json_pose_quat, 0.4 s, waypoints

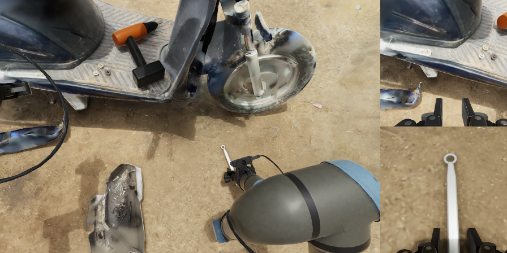R 545 -276 13, 48 16 -86, 33 -94 0, 37. L 600 343 544, 60 12 -79, 20 -98 0, 25. Camera 304 -87 1008, 41 1 -91, 3 -100 0
{"right": {"position": [0.545, -0.276, 0.013], "rotation": [0.042, -0.952, -0.161, -0.258], "gripper": 0.037}, "left": {"position": [0.600, 0.343, 0.544], "rotation": [0.031, -0.942, -0.098, -0.320], "gripper": 0.025}}

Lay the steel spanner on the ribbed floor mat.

{"right": {"position": [0.543, -0.276, 0.013], "rotation": [0.042, -0.953, -0.161, -0.254], "gripper": 0.000}, "left": {"rotation": [0.030, -0.942, -0.098, -0.320]}}
